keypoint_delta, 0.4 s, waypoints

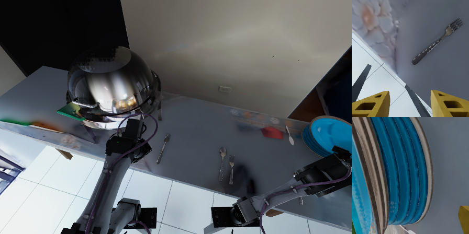R 839 774 380, 50 58 65, -24 81 -53, 87. L -131 660 338, 5 91 40, 79 -29 54, 36. Camera 850, 2 77 63, 100 -3 0

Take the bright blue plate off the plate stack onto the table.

R472500449490458493531391579 L500500500503499502496502497
